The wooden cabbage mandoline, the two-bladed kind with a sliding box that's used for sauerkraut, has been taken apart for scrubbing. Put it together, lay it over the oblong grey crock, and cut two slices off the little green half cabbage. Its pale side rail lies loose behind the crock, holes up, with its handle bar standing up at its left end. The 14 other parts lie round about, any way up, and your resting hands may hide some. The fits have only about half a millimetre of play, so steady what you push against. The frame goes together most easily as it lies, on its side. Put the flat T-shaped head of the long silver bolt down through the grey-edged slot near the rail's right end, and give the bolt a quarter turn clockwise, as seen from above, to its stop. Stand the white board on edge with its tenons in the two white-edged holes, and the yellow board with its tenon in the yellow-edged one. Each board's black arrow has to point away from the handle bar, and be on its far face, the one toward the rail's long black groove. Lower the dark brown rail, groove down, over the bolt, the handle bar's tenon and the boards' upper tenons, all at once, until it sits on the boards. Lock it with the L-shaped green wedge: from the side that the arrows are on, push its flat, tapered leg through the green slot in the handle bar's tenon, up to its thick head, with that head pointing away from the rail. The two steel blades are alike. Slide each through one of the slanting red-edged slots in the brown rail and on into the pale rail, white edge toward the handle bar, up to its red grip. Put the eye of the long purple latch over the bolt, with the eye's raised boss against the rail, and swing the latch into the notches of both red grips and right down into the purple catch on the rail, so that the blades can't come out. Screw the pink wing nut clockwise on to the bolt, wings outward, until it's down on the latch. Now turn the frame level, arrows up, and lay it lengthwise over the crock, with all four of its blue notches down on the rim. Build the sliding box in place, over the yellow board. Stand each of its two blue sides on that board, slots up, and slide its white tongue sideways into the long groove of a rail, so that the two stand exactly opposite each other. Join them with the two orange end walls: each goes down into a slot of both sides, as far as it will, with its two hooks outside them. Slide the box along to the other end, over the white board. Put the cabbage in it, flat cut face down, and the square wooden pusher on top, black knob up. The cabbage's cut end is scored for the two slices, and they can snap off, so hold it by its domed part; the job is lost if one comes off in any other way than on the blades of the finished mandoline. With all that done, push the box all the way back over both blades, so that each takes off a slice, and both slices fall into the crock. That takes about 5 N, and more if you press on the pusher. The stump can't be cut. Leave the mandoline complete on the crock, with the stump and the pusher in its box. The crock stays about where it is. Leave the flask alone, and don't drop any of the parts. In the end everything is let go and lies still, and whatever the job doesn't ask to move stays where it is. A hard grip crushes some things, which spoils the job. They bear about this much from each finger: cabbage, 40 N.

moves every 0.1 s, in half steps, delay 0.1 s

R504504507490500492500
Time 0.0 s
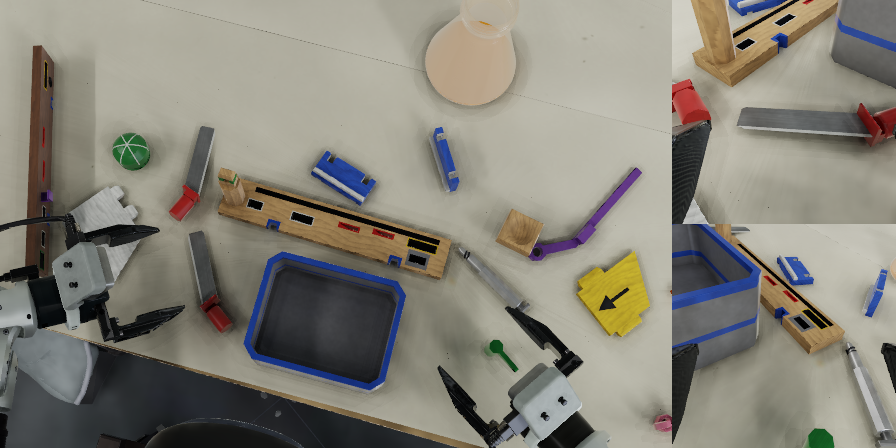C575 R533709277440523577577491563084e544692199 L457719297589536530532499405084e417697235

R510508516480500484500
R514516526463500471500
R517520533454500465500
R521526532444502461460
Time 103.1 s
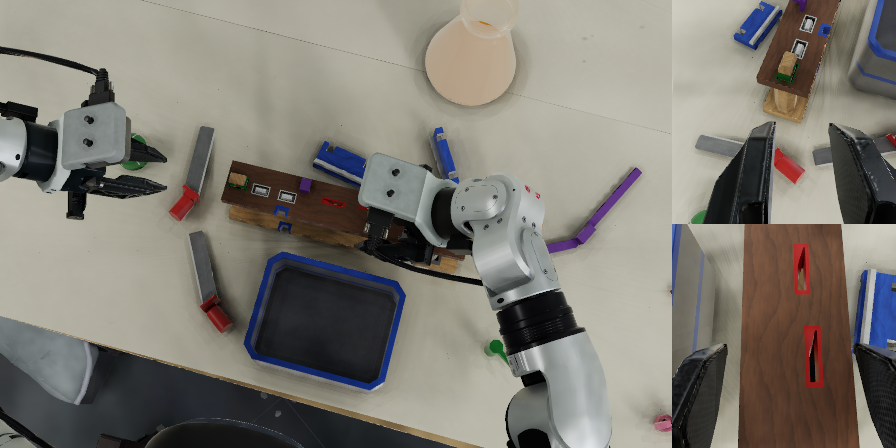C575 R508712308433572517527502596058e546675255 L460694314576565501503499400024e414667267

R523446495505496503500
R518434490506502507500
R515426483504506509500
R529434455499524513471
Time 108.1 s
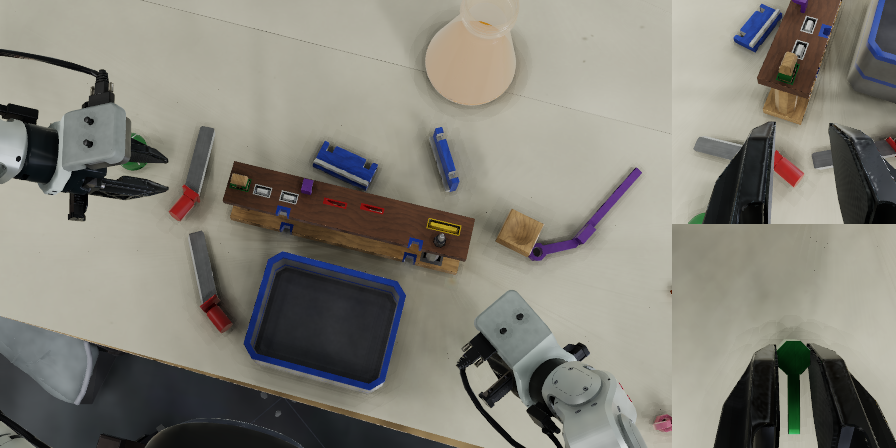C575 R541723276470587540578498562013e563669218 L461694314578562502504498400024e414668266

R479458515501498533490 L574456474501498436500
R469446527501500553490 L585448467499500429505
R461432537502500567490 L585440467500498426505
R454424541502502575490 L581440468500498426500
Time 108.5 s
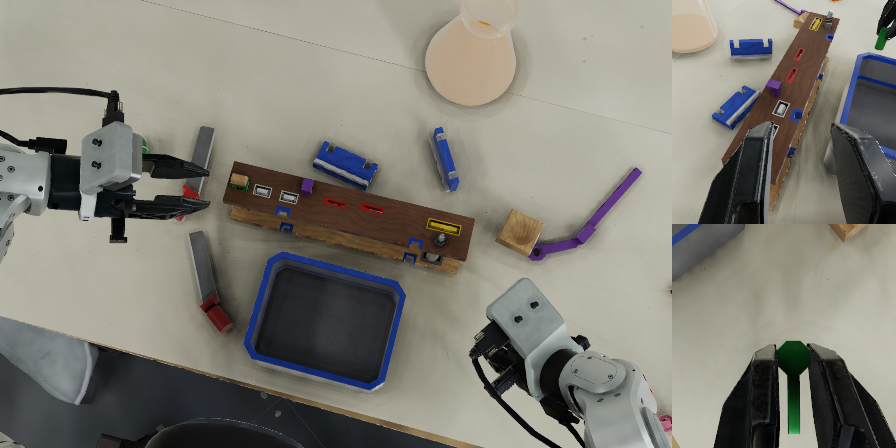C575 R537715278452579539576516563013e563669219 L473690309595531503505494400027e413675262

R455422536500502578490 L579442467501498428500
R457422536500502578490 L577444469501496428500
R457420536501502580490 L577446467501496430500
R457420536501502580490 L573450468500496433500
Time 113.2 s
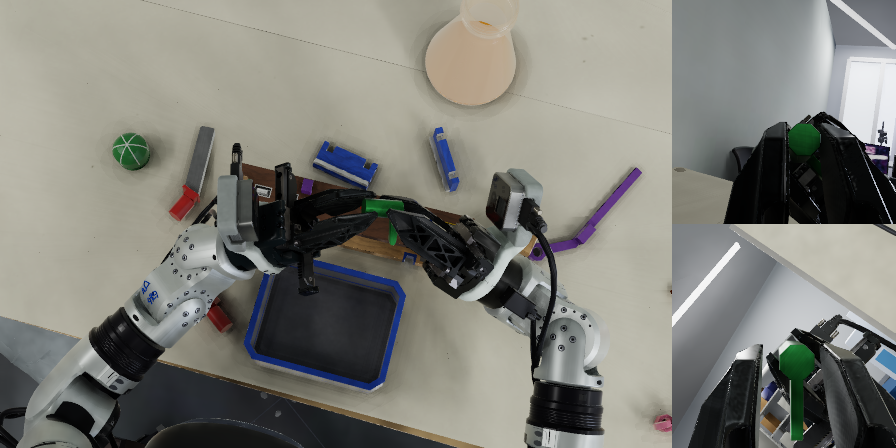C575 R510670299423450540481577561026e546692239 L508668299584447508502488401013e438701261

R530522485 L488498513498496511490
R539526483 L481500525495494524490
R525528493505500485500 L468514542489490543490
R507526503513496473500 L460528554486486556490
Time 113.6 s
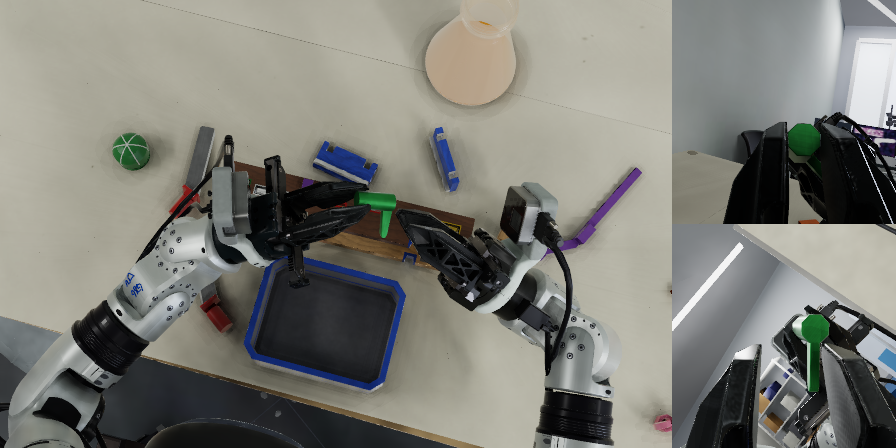C575 R514673297423450539481577561026e548691238 L506669302590457511506488401014e433698262

R491536514521494455500 L457540558485484563490
R485546517524492442500 L457546558483482563490
R486552519527492435532 L453552559483482563490
R486554519526490433532 L452556560483482565490
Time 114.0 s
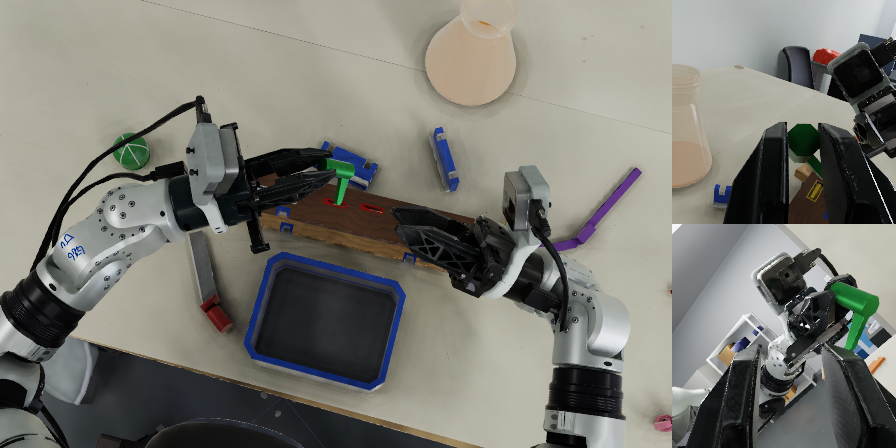C575 R512678299410467529496572569033e549686243 L499677312597497522522486403014e424687267

R488554519528490432518 L448562562484480567490
R488556521528490431500 L444572563482478567490
R490554521528490431500 L442576562482478567490
R491552523530490432500 L439578558482478567490
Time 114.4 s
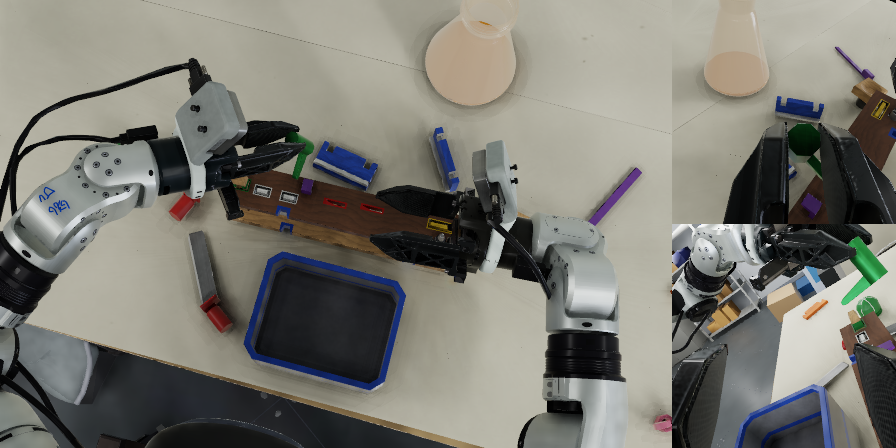C575 R508687302402500519516557581057e548680249 L491687322588537530536491407014e422676272

R491552523530490432500 L442574545484480561490
R491552524530490432500 L446566536487482552490
R489550525530490432500 L463548518491488533490
R487548525530488432500 L473530510496490517490
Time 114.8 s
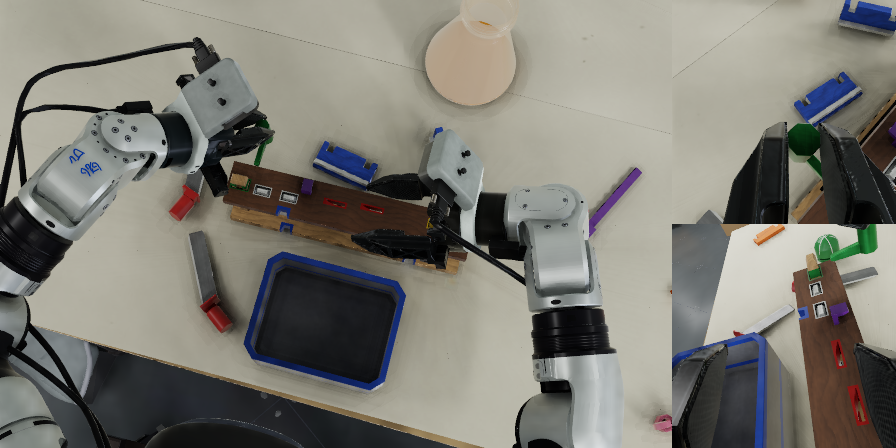C575 R505696305408536515528533590057e547676253 L483699328566567533546498411014e426670277

R485544524529488436500 L485510505499494506490
R487542525530488440500 L493500506
R490534521523492454500 L495494505
R494524518517494466500 L497492507
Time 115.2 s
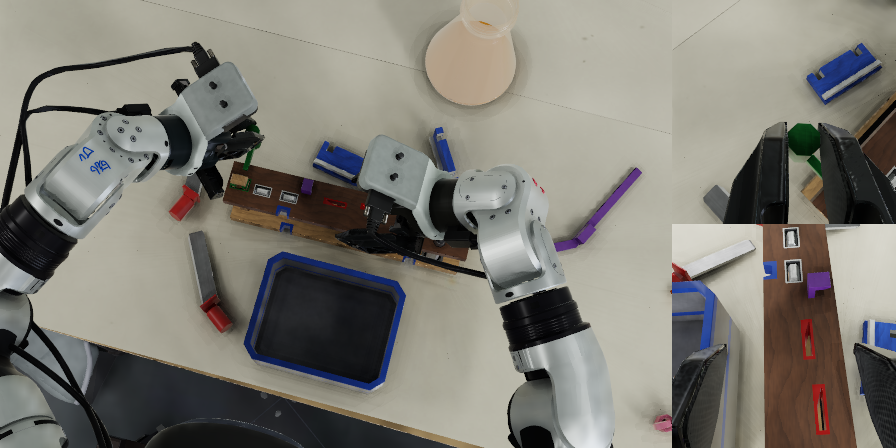C575 R502705308425564517528508596057e545674257 L481703329562572533548499412014e427670277

R499508513510498481500 L497492507
R502498510506500490500 L497492507
R504494509 L497492507
R504492509 L499492504
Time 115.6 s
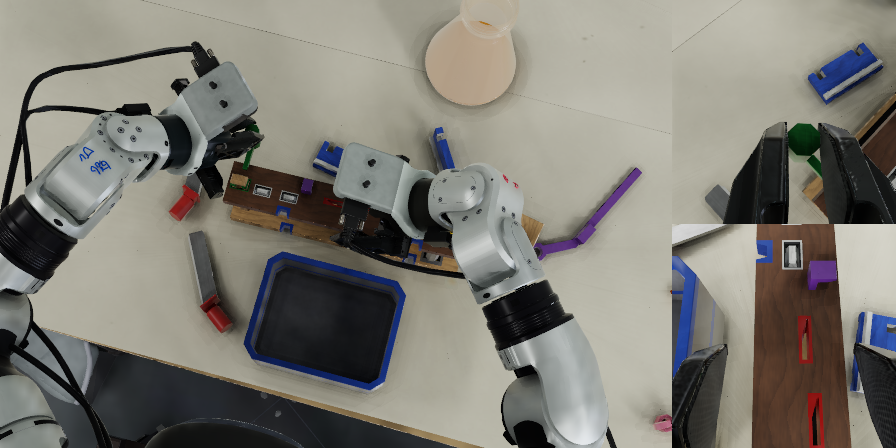C575 R501708309432571518526501597057e544673258 L481703329561572533548499412014e427670277

R504490509 L499494504
R504490509
R504492507
R503496505
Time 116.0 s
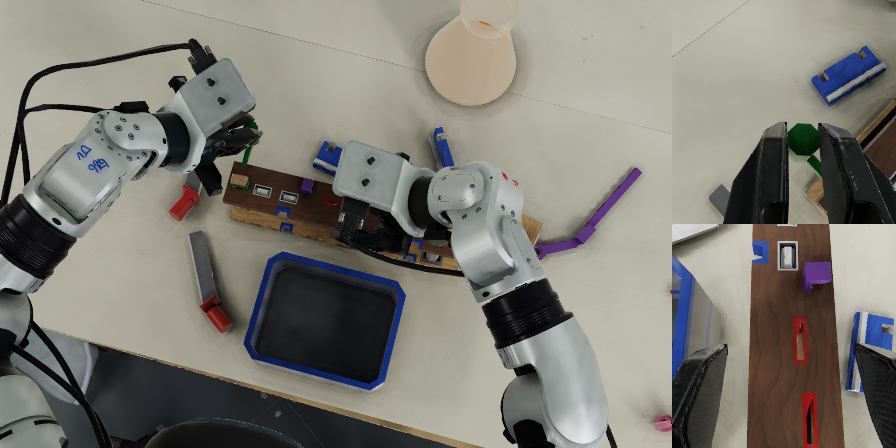C575 R501707310432571518526500596057e544673258 L480702329561571534549499413014e427670277

R501496504
hold
hold
hold
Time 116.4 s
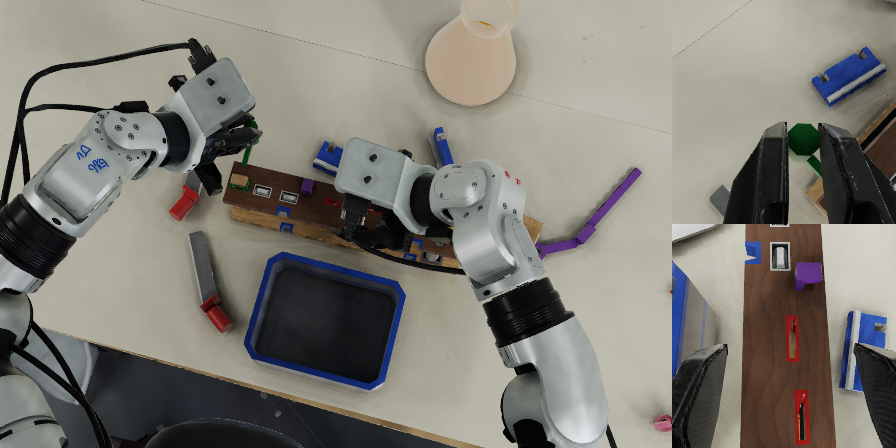C575 R502707310433571519527499596057e543673258 L480702329561571534549500413014e427670277

hold
R490510500
R482516502
R484516501
R490520500
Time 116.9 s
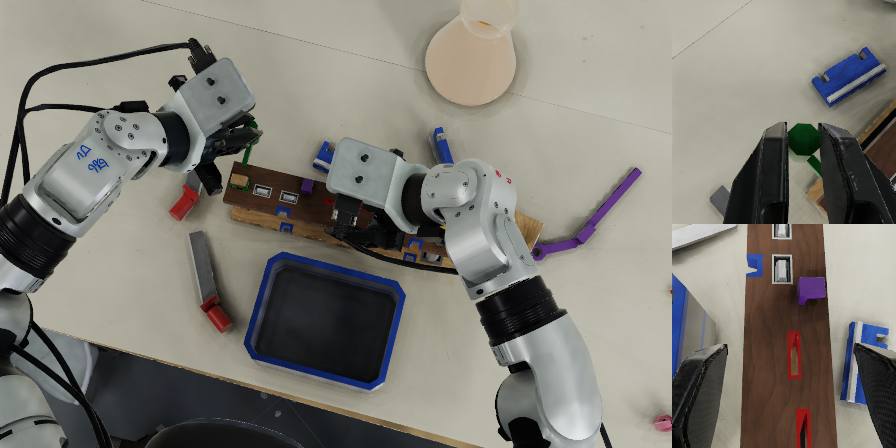C575 R499707311432571520526499596057e542674259 L480702329562571534549500413014e427670277

R490520500
R490522500
R492522500
R496518499
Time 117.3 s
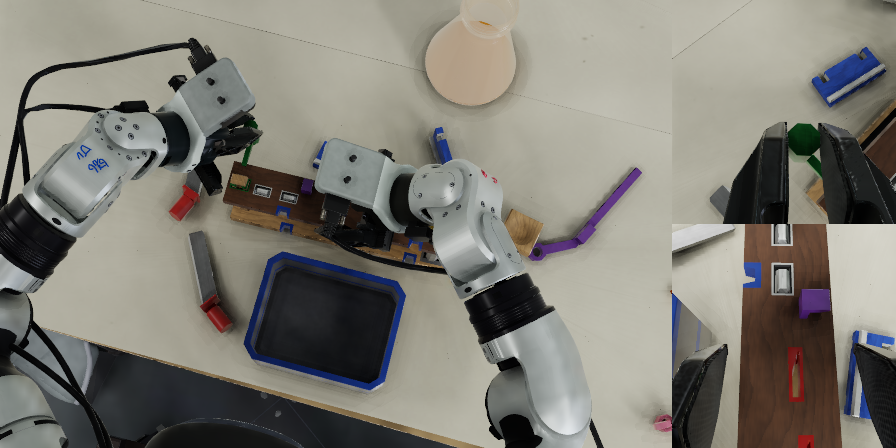C575 R497709312432571520526498596057e541674259 L480702329562571534549500413014e427670277

R493518497
R491520498
R493518497
R500514498498498498460
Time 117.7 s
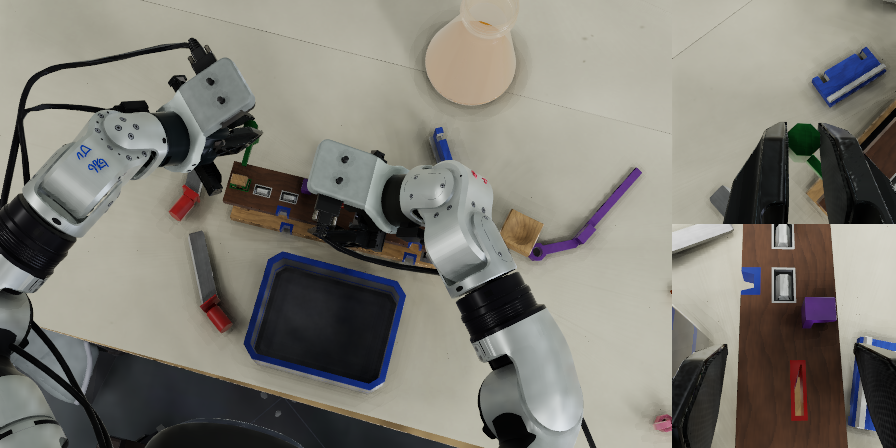C575 R495711312432571520527498596057e539675260 L480702329562571534549500413014e427670277

R502510498498498498460
R501508496498500498460
R501508496498500498460
R501508496498500498460
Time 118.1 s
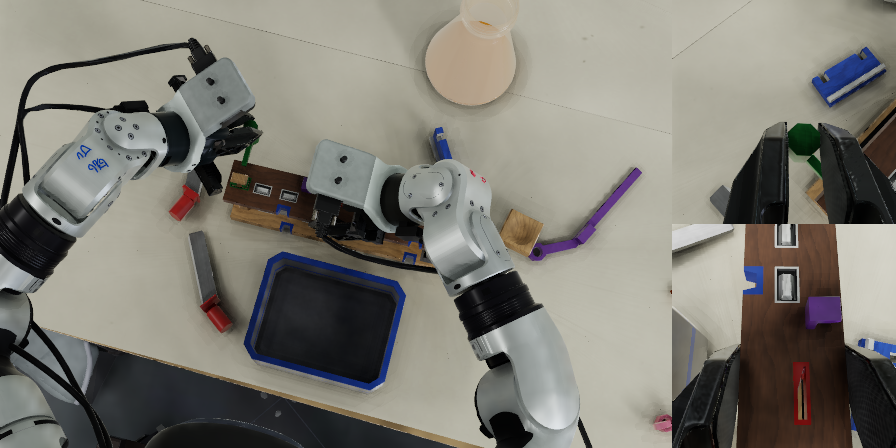C575 R495712312432571519526499597044e539675260 L480702329561571534549500413014e427670277

R503508495
R503508497
R503506497
R503506497
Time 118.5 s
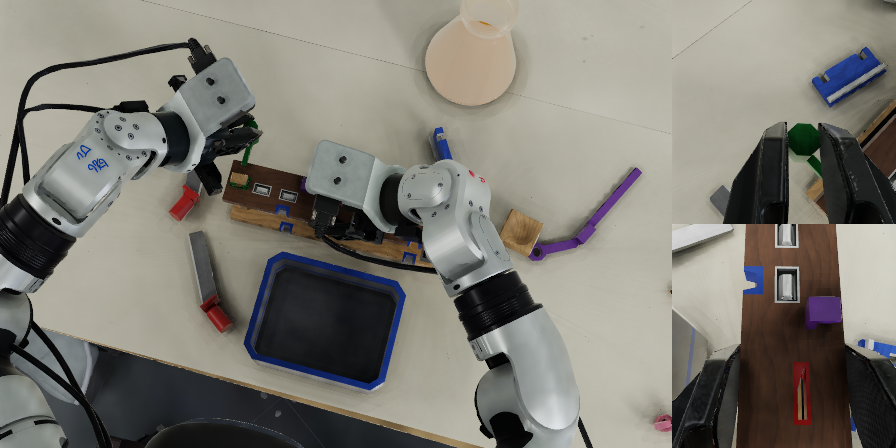C575 R495712312432570519526498597043e539675260 L480702329561571534549500413014e427670277

R502506498
R502506498
R502506498
R502506498
R502506498
R502506498
R502506498
R502506498
R502506498
R502506498 L501500496
R503506497 L500502492
R502506498 L499504488
R502506498 L499508486
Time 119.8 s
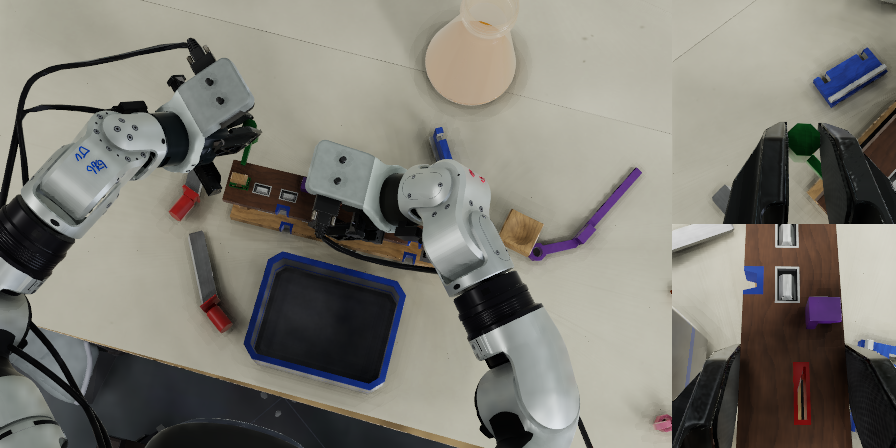C575 R495712312432571519525498597043e539675260 L480702329561571535549500413014e426670277

R502506498 L499506488
R502506498 L500504490
R502506498 L500504490
R502506498 L500504490
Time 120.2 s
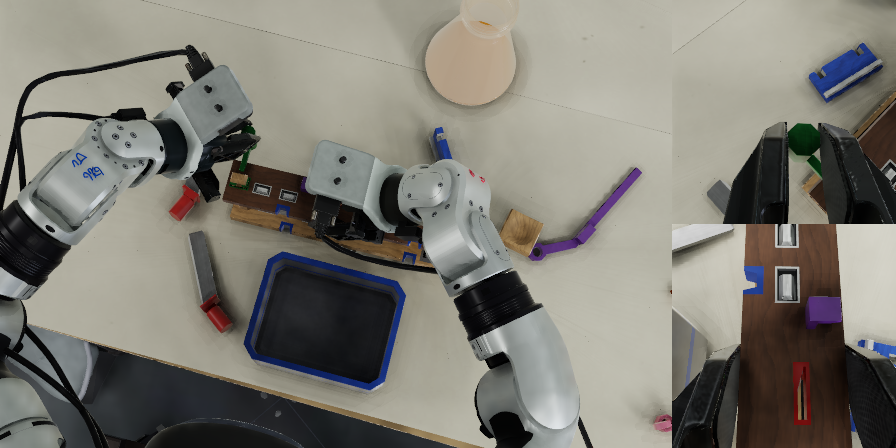C575 R495712312432571519525498597043e539675260 L480702328561571535549500413014e425671276

R502506498 L500504490
R502506498 L500504492
R502506498 L500506492
R502506498 L500506492
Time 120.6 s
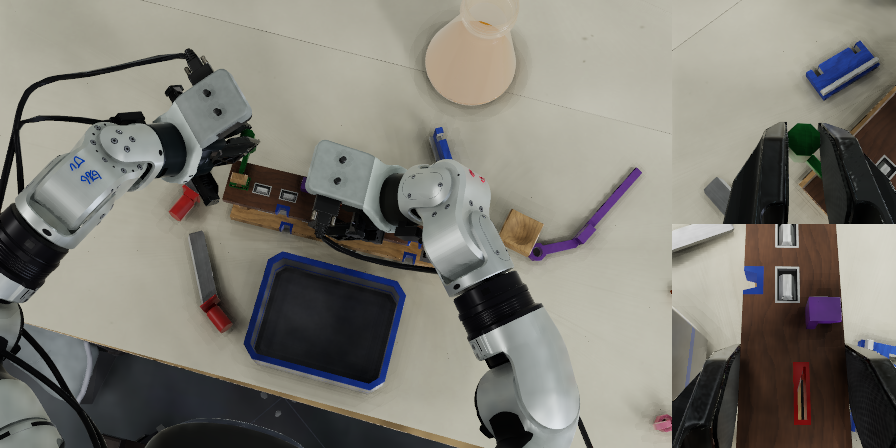C575 R495712312432571519525498597043e539675260 L480702327561571535549500413014e425671276

R502506498 L498504490
R503506497 L498504490
R502506498 L497506488
R502506498 L497506484
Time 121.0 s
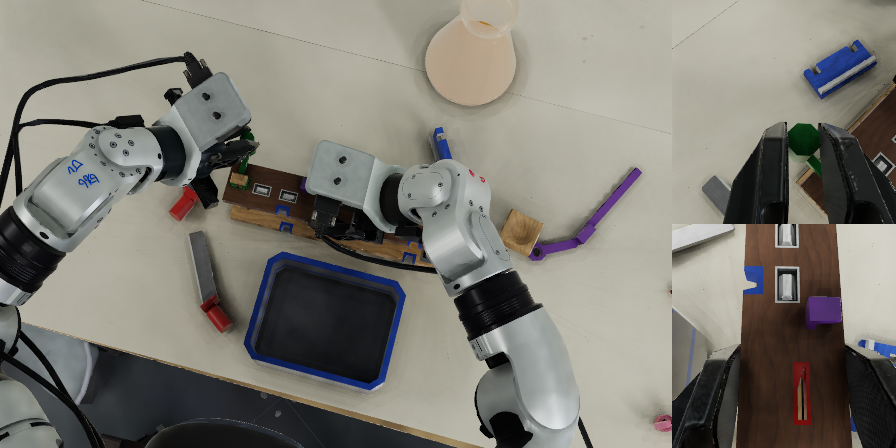C575 R495712312432571519525498597043e539675260 L480702326562570535549501413014e424671275

R502506498 L496506482
R502506498 L496506482
R502506498 L497506484
R502506498 L496506482
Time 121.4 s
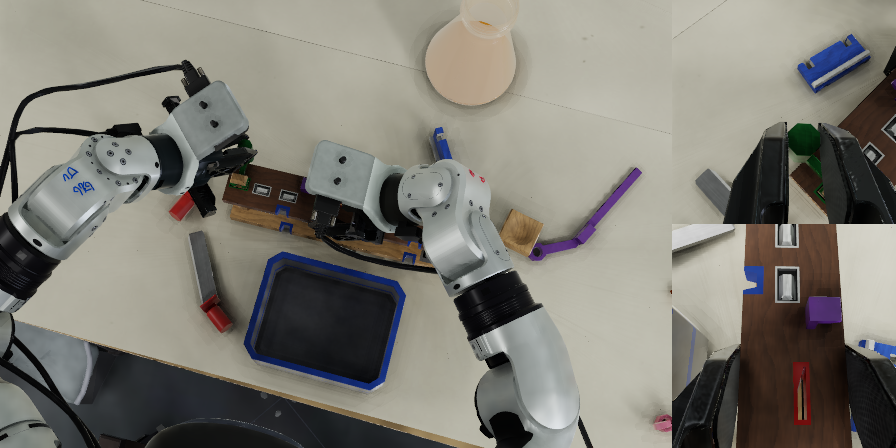C575 R495712312432571519525498597043e539675260 L479702324562571535549500413014e423671274

R502506498 L496506482
R502506498 L496506482
R502506500 L497506484
R502506502 L497506484
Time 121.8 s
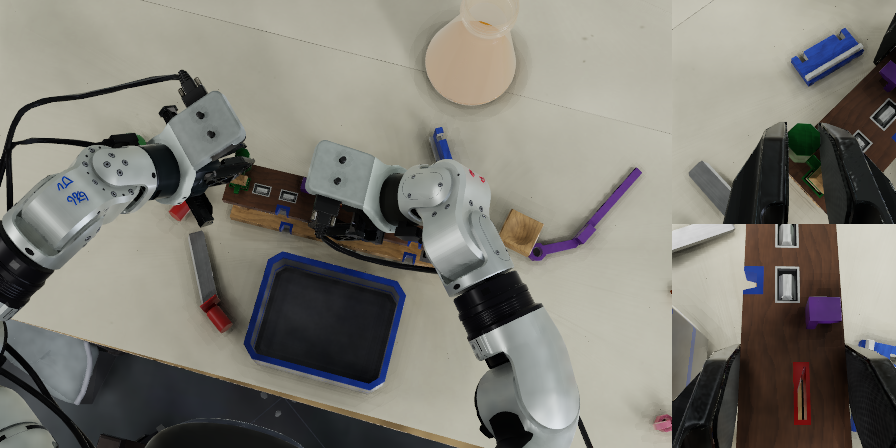C575 R495712312432571519525498597043e539675260 L478702322562570535549500413014e421671273

R505506503 L496506482
R506506507 L498506480
R506506507 L499506484
R505506505 L500504490
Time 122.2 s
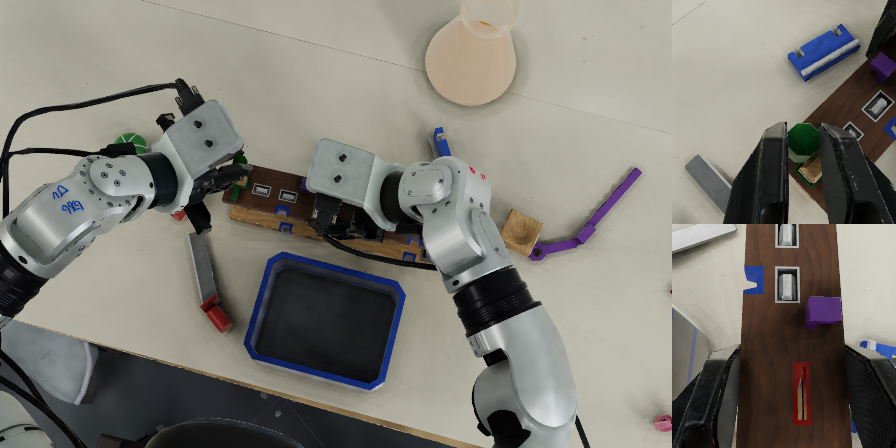C575 R495712312431570517524500597043e538675261 L478702320561570536550501413014e420672272

R504504499 L501504496
R501504496 L502504500
R501504496 L502504500
R503504497 L504504499
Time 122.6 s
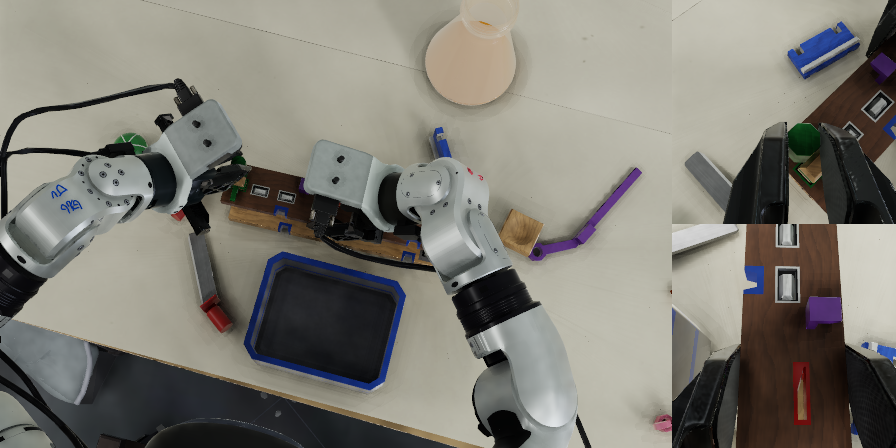C575 R495712312432571518524499597043e538675261 L478702320561571535550500413014e420672272

R504504499 L504504499
R504504499 L504506499
R504504499 L504504499
R504504499 L504504499
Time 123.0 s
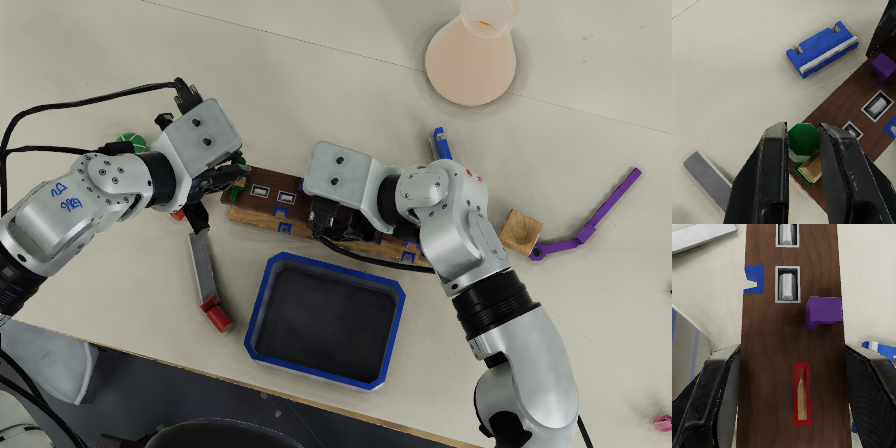C575 R495712312432571518525499597043e539675260 L478702320561571535549500413014e420671272

R504504499 L503504497
R504504499 L503504497
R504504499 L503504497
R503504497 L503504497
R503504497 L502504498
R503504497 L502504498
R502504498 L502504498
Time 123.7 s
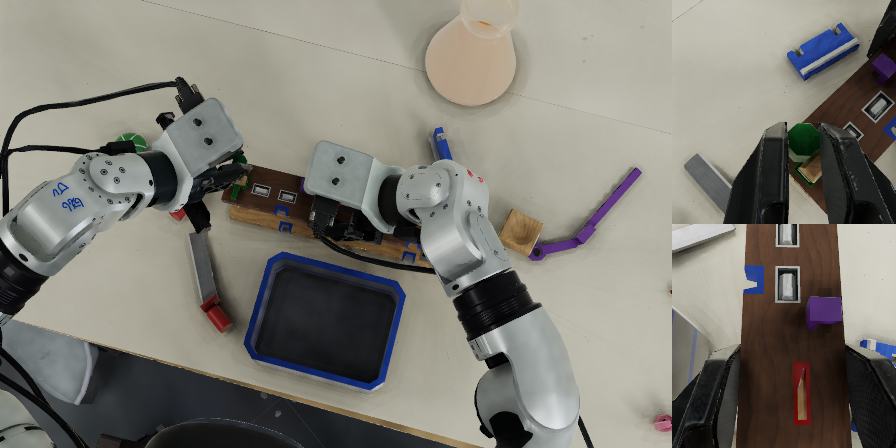C575 R495712312432571519525499597043e539675260 L478702321561571535549500413014e420672272

R502504498 L502504498
R502504498 L502504498
R502504498 L502504498498500500514
R502504498 L502504498498500500514
R502504498 L494494493498502500511
R502504498 L480482492
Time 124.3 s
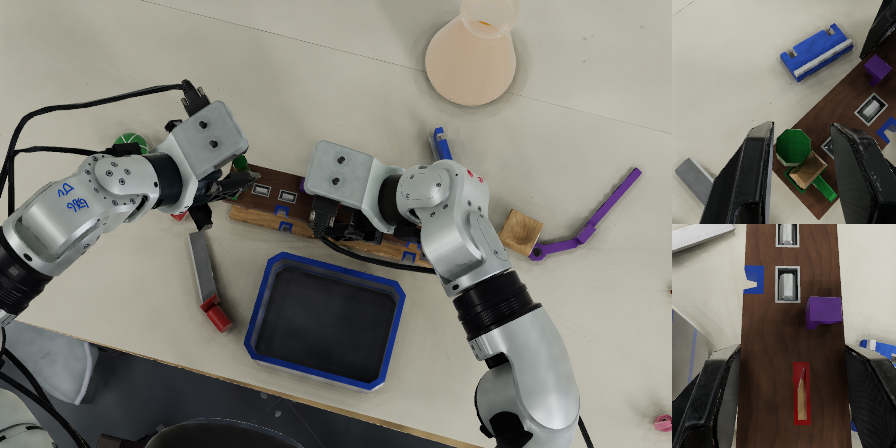C575 R495712312432571519526498597043e539675260 L479703320562571534548499413026e421672272

R502504498 L472470486
R502504498 L469462480
R502504498 L479472486
R502504498 L490484492
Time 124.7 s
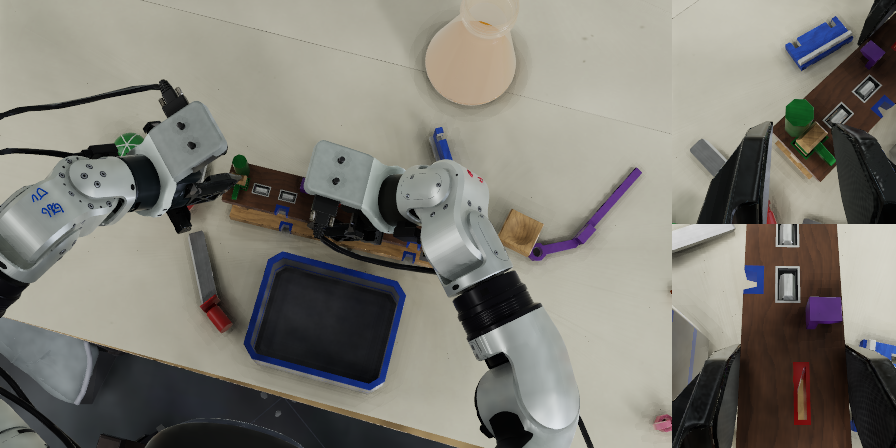C575 R495712312432571519526498597043e539675260 L474699318561571534549500413027e418669270

R502504498 L498494498
R502504498 L496496499
R502504498 L494496501
R502504498 L496496501
R502504498 L496496501
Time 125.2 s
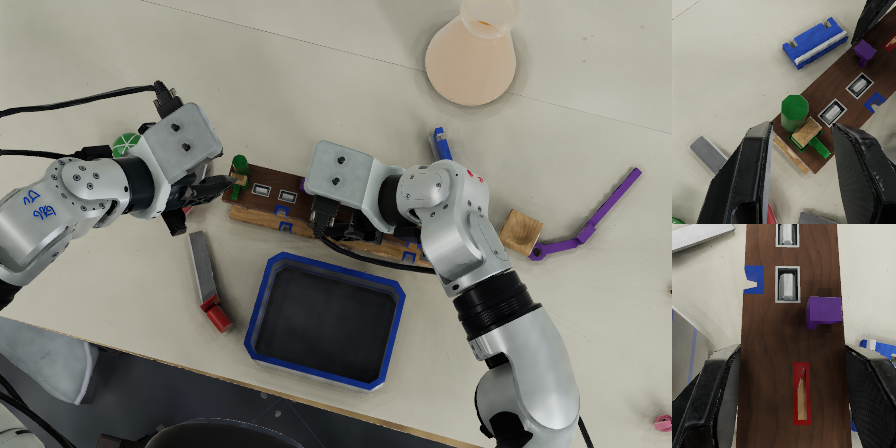C575 R495712312432571519525498597043e539675260 L474698317562571534548500412027e417668269

R502504498
R502504498
R502504498
R502504498
R502504498
R502504498
R502504498498500502516 L498492492501510504500
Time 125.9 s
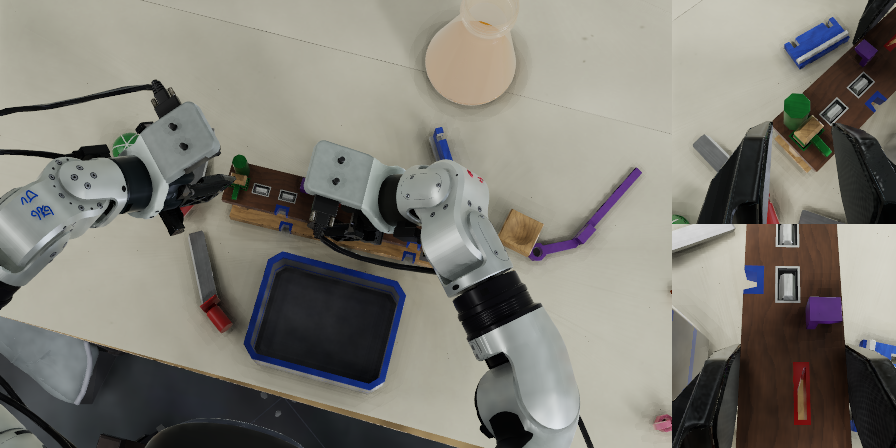C575 R495712312432571519525498597043e539675260 L474698317562571534549500413027e417668269

R502504498498500502516 L495484485502522508500
R507498496498500500513 L490496472504542518500
R508474500 L487512460505558522500
R518462500 L484526454505566525500
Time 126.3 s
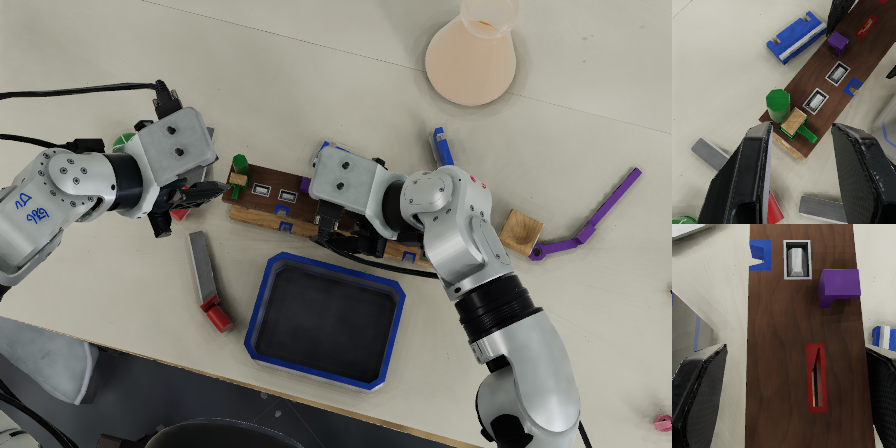C575 R496714310433572517526501596058e540676259 L473695314563574524533502406027e416665269

R522452499505498503500 L482530453505568525500
R528448498505500505500 L482534455505568525500
R526444496505498505500 L480538455505568525500
R514456499505498505500 L480540455505568525500
